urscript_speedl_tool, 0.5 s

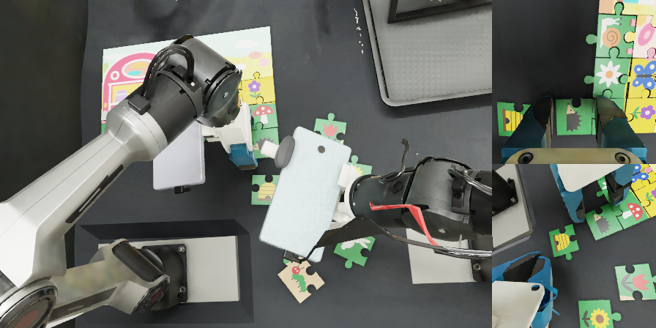R -43 667 68, -59 81 8, 33 15 93, 0. L -109 684 186, -4 100 4, -7 -4 100, 51. Camera 703, -16 96 21, 99 16 0

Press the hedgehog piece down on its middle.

speedl(in_tool([0.000, 0.000, 0.000, 0.00, 0.00, 0.00]), a=5) # right
rq_move(255) # right
speedl(in_tool([0.002, 0.019, -0.040, -0.11, -0.11, -0.05]), a=5) # left
rq_move(158) # left
